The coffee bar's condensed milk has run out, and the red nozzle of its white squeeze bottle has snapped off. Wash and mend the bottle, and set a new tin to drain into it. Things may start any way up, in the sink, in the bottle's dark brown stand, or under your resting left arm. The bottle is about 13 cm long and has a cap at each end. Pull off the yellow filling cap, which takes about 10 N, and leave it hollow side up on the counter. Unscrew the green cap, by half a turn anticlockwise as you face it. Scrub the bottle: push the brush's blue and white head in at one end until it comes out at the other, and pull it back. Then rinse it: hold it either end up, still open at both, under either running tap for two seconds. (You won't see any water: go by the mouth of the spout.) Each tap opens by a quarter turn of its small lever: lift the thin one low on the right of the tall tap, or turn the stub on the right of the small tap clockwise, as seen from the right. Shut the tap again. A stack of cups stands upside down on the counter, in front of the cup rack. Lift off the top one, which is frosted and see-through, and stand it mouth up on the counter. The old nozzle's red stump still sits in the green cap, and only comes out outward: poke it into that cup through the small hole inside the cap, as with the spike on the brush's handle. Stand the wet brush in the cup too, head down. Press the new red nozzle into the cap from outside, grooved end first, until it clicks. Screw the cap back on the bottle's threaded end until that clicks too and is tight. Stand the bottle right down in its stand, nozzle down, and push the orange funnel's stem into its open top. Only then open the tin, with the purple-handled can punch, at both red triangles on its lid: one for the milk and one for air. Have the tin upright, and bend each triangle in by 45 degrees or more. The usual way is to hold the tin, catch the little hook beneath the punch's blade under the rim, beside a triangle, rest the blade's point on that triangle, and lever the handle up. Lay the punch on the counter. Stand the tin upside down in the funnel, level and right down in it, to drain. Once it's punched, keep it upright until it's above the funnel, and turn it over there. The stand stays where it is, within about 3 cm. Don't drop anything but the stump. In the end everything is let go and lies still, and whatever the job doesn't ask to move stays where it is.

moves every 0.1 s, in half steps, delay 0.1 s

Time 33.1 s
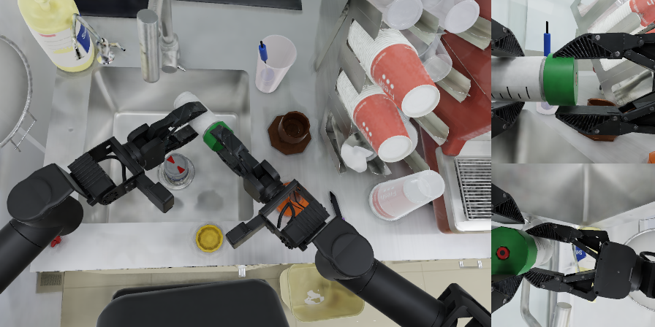C572 R505684319434517573481402505059e613658216 L501687330576518563497597475052e400670223

R508496499563484430490e517478515
R522492484544488453490e524468498
R534488470524494473490
R539496457505496476490
R538506451492498474490
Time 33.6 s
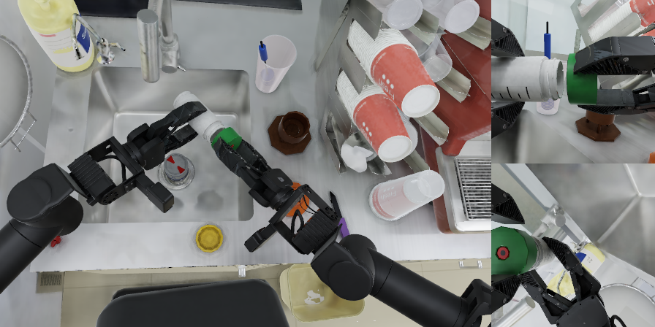C572 R511683315435519573441426467059e619648218 L500686331575518563497597475052e400670223

R541514448474502468490
R540524442459504465490
R535518442457502464490
R537516445457502464490
R537512450459502465490
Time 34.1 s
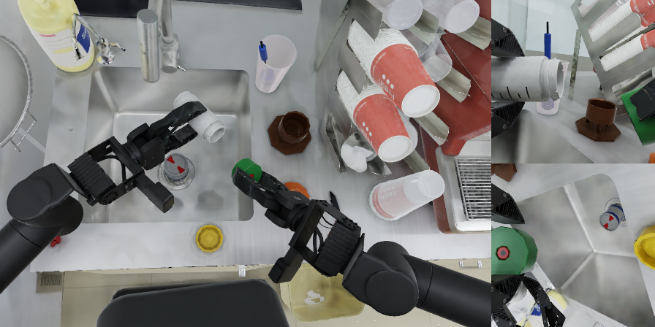C572 R522692299450561561420441493059e628628222 L500686331575518563497597475052e400670223

R537512453459504465490
R536512454460504466490 L502506501488498486490
R531512458462504470490 L504512505474496471490
R532520464467504474490e474574516 L509526509453490446490
R528528466472504477490e473566513 L511534513434484424490
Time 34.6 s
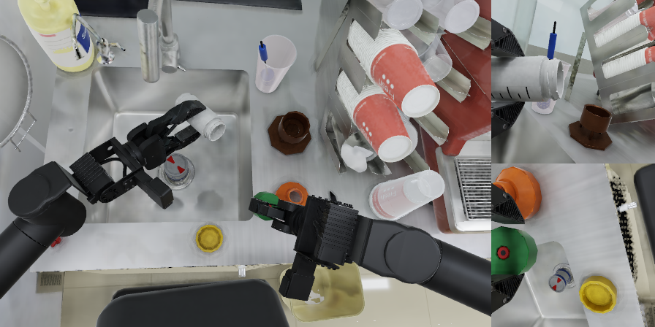C572 R533700285476592532406470515059e627630226 L501687331576516563508594466052e402671222

R525542466479504485490 L512542514427484420490
R522550467487502491490 L512540514429484418490
R525560466494500495490 L509534511439486428490
R524566468 L509534509446488441490
R519550477 L504524508462492457490
